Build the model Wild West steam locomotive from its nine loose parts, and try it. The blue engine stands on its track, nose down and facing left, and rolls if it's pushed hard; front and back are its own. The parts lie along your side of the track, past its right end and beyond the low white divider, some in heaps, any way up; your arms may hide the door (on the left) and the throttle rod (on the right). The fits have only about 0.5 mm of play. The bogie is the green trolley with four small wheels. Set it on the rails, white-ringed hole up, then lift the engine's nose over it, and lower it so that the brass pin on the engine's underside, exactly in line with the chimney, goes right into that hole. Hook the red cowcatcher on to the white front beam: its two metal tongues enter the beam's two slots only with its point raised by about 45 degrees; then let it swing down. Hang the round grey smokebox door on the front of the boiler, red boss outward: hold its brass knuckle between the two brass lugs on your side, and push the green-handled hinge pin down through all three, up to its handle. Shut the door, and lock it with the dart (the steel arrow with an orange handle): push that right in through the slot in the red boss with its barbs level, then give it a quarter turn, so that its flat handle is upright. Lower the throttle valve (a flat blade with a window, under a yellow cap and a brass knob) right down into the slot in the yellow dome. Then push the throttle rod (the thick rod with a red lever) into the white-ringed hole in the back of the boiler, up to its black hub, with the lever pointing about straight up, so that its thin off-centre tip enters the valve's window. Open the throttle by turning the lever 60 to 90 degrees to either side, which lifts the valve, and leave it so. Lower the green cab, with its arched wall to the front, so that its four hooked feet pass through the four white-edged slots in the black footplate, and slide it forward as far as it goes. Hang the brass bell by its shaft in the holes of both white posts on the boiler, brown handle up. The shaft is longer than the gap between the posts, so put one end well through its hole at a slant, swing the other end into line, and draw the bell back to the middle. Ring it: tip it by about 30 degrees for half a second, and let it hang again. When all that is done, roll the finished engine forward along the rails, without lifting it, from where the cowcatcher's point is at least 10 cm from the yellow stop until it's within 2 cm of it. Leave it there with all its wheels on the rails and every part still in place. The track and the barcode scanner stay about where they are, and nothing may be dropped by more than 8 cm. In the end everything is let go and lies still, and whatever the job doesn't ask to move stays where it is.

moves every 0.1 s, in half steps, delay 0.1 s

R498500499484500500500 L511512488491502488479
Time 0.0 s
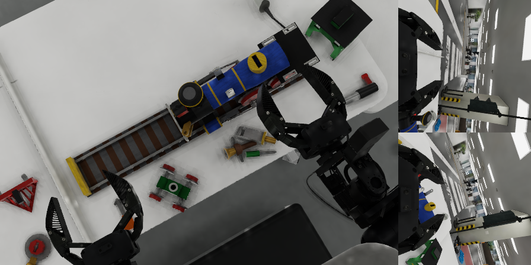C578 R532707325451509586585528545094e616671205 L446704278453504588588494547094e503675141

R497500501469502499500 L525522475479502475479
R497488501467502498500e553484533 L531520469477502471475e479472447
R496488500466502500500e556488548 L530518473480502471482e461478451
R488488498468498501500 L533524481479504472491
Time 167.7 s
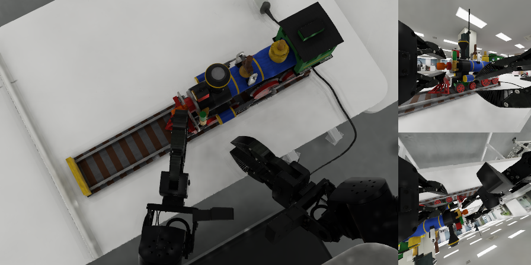C578 R519757298430541559499417556034e625667264 L491745313509499600501600501044e460681194

R540456556485496485518 L497502464
R535452553487496486508 L499488472493500496500
R536454551486496488500 L495478479485498494500
R538454552484498487500 L497468485485498494500
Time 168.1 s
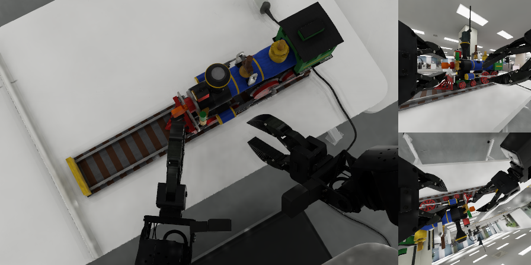C578 R528750307434555551488425565052e633654272 L489744306508506600502600494044e454679188

R538452552487498486500 L499464490481498492500
R536452551489496487500 L496462495480496491500
R538454552488496489500 L495452502481496492500
R538452552488496489508 L495454502480496491500
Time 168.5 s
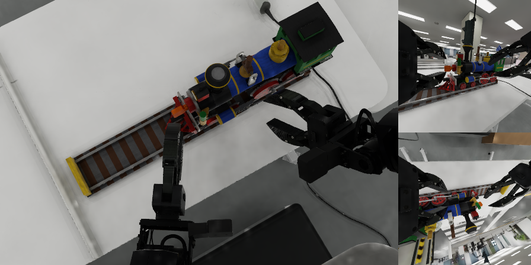C578 R536743316439568542479436574052e639639278 L488739304506522597507597478044e445675182

R539452553489496487508 L493454501480496491500
R539452553489496487507 L493454501480496491500
R537454554488498489508 L492454502479496493500
R538454555490498490507 L492454502481494494500
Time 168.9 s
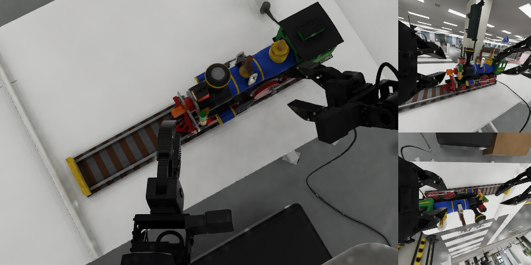C578 R545735325445577532471447580061e642626281 L486733303504539592514591460044e439671181

R542454557491498488505 L492454502481494492500
R543456555489498487507 L493456501480494491506
R540454556489496487506 L489454503481494494506
R542454557489498487505 L494454503481494494505
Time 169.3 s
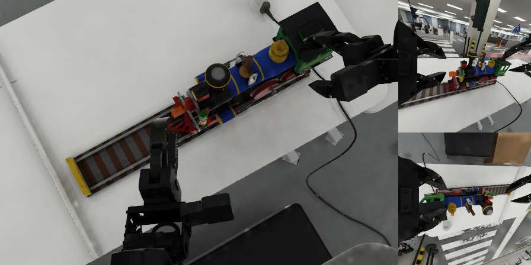C578 R554727334452585522464459584068e643618282 L484726302502554584521582447048e435668184

R541454559489498487507 L492456502480492496500e495492527
R542454557489498487505 L494454503482492495500e498492533
R541454559491498488500 L495454504481492492500
R541466559486498488500 L491454504480492496500
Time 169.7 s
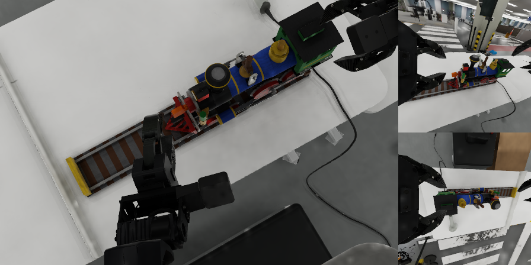C578 R563719343461592511458472586074e642617283 L482720300500568573528570434050e434665191

R542476561485498485500 L492450507480492496500
R537482561487498486500 L495456504481494497500
R524512552490500490500 L493456505483492498500
R519542545489500492500 L493458501480492496500e501470557
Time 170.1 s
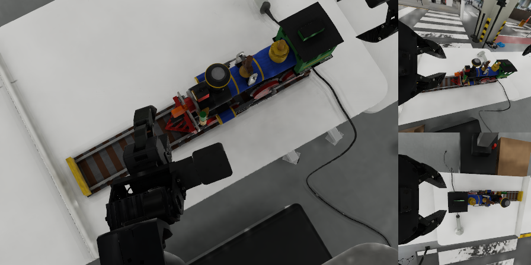C578 R571718354472596501454486588074e636625287 L480712300497580560534557426050e433660202

R517554532487498491500e449574522 L494458503481492497500e502468556
R512558529490500493500e449566518 L493474508492494498500
R503564520493502496500 L497486510
R505568516492500493500
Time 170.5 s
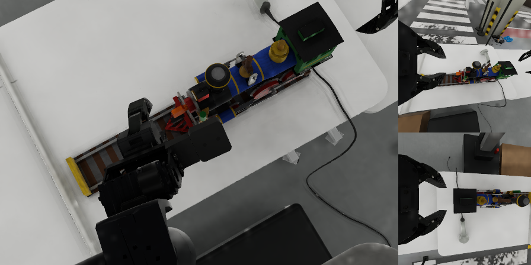C578 R574731359477597493452496588074e626638291 L479707300497584554538550423050e433656210

R499564511494500494500
R490556506
R492546502497500496500
R496534500 Le507514492
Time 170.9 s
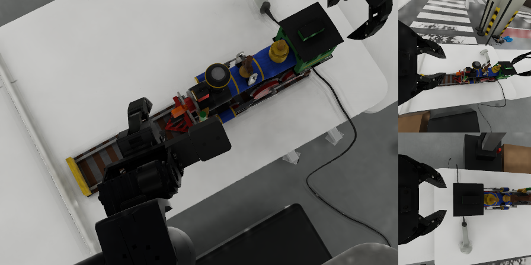C578 R573743360481598489452500588074e618645294 L479707300497584554538550422050e433656209

R491524500 Le509516491
R492520498 L505508496
R490518497
R493516496
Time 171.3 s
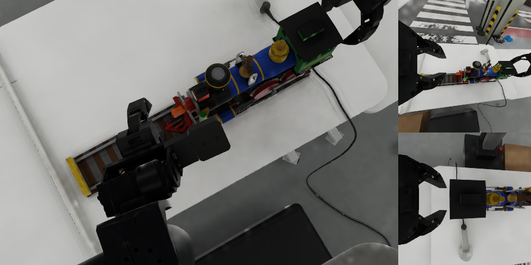C578 R571748359481598489452501588074e614648294 L479707300497585553538550422050e434658208

R495512497
R495512497 Le511520488
R495514497 Le514522487
R495514497 L500508496
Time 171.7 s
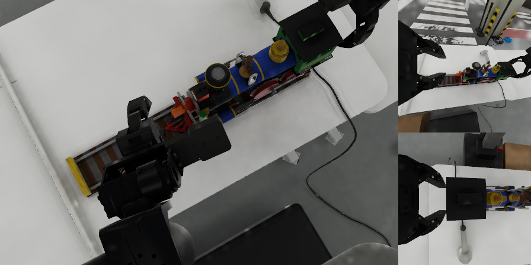C578 R570751359481598489452501588074e613649294 L479707300497585553538550422050e435659208

R496508498
L496496503
L496496503
hold
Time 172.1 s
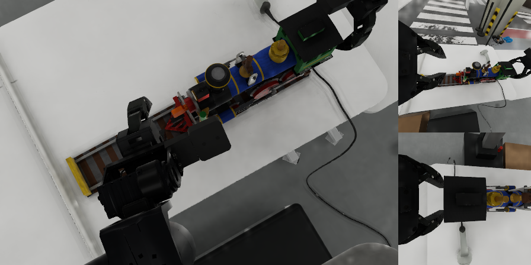C578 R570752358481598489452501588074e612650294 L479707300497584554538550423050e435660207

hold
hold
hold
hold
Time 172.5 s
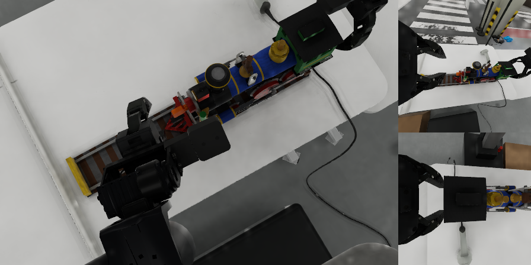C578 R570752358481598489452501588074e612650294 L479707300497584553538550423050e435661207

R492500498
R483500493
R477502488
R478504486499500502500
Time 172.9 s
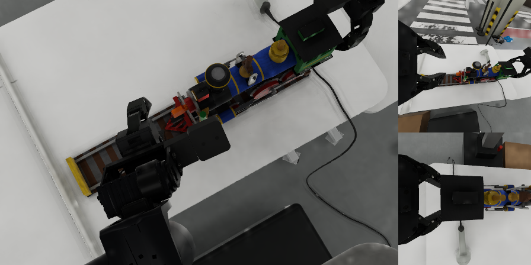C578 R567752357481598489452500588074e612650294 L479707300497584553538550423050e435661207

R476502482
R468502480
R454500472
R448500470
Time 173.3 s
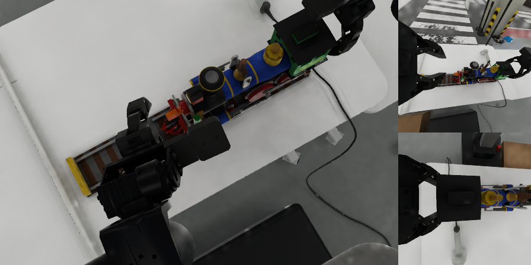C578 R562752354481598489453501588074e612651293 L479707300497584553538550423050e435661207

R439500462
R433502459
R432502458
R432502458
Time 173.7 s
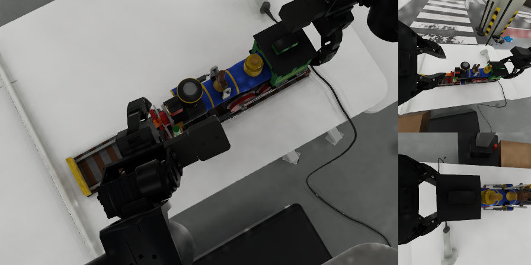C578 R550752348481598490453500588075e611653292 L479707300497584553538550423050e435661207

R434500457
R436500458
R436502458
R440502460
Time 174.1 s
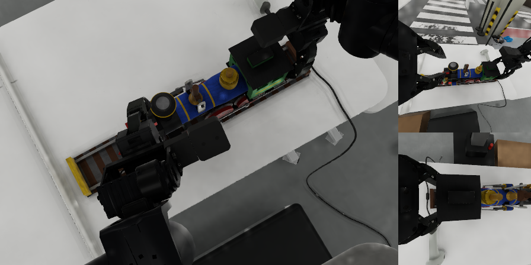C578 R538752341481598490453500588075e608656292 L479707300497584554538550423050e435661207

R459500471
R467498477
R471498482
R471498482
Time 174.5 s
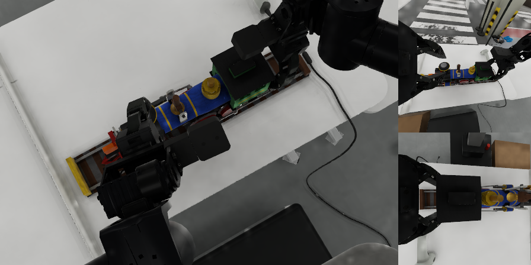C578 R531752337481598490453500588075e605658291 L479707300497584554538550423050e435661207

R471498482
R478500486
R482500488
R483498489
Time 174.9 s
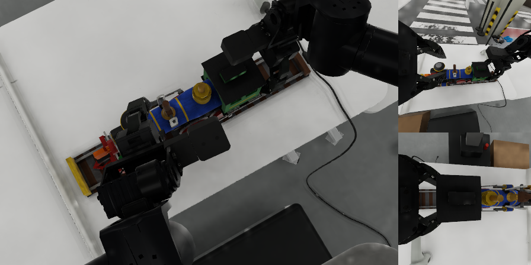C578 R527752334481598489452500588075e602659291 L479707300497584554538550423050e435661207

R483498489
R483498489
R483498489
R487498491
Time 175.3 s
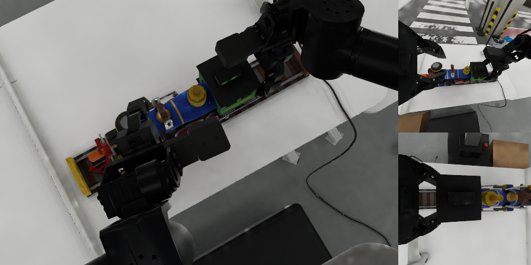C578 R524752333481598489452500588075e601660291 L479707300497584554538550423050e435661207

R492500493
R496500495
R497500496
hold
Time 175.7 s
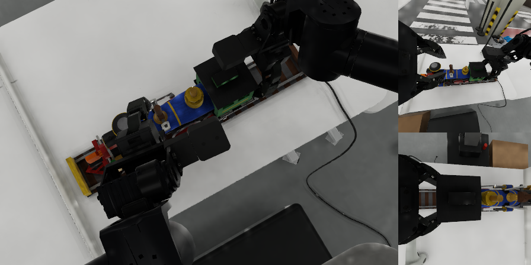C578 R523752332481597489452500588075e601660291 L479707300497584554538550423050e434660205

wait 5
R511498506 L475498484
R521498511 L449494468
R529498518 L440494463
R538494523 L444492465
R541488525 L441492461e479498422
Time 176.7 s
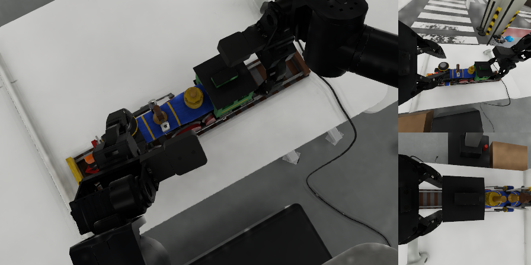C578 R527751334480597488451501587075e603658291 L468706293498585553538550422050e429659194

R539486524 L440490463e482496424
R538484523 L443494462
R538486523 L439492465
R537486525 L443490467
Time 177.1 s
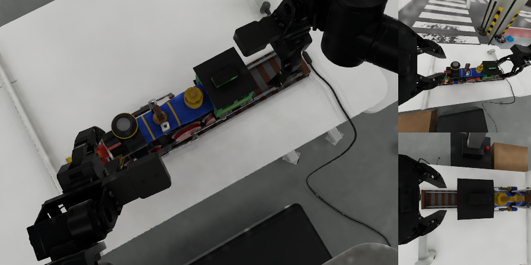C578 R534748338480597488451501587075e607656292 L456705286498585553538550422050e425657180

R525492516 L464492478
R515498510 L472494485
R509502505 L475496484
R509502505 L470494484
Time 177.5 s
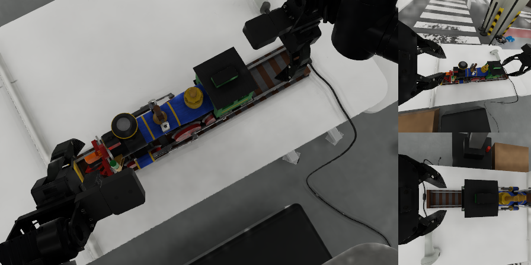C578 R536747340480597488451500587075e609655292 L449704281498585553538550422050e422653172

R507500504 L477494488
R507500504 L481496489
R506500506 L484496491
R504500505 L487498491
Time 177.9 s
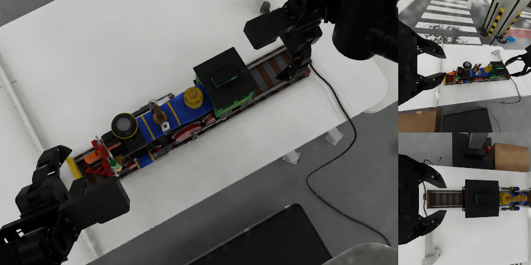C578 R536747340480597488452501588075e609655292 L446704279497585553538550422050e421650167

R503500504 L486496492
L486496492
L488496493
L493498496
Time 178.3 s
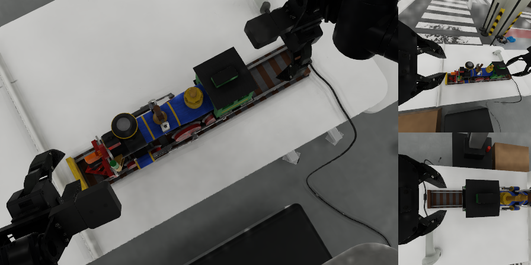C578 R537747340480597489452501588075e609654292 L443703277497585553538550422050e421648165

hold
hold
hold
hold
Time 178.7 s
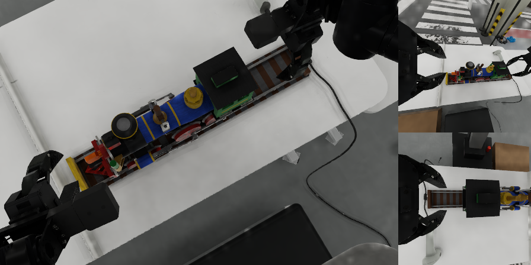C578 R537747340481597489452501588075e609654292 L443703277497585553538550422050e421648164

hold
hold
hold
hold
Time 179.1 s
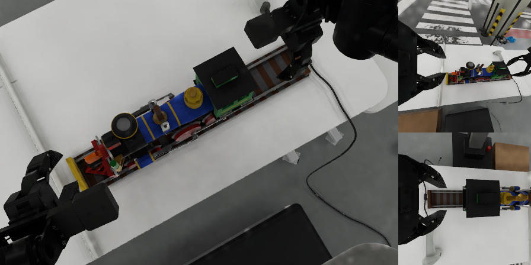C578 R537747340481597489452501588075e609654292 L443703277497584553538550423050e420648164

hold
hold
hold
hold
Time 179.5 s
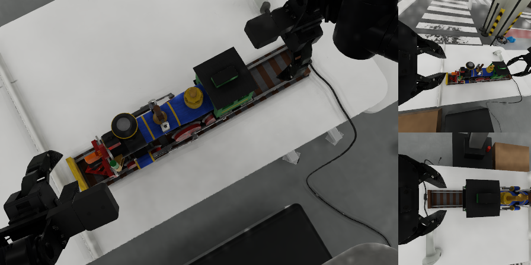C578 R537747340481597489452501588075e609654292 L443703277497584553538550423050e420648164

hold
hold
hold
hold
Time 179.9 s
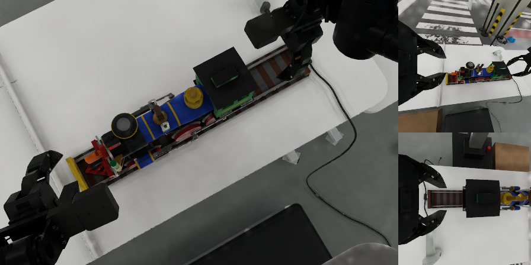C578 R537747340481597489452501588075e609654292 L443703277497584553538550423050e420648164

done
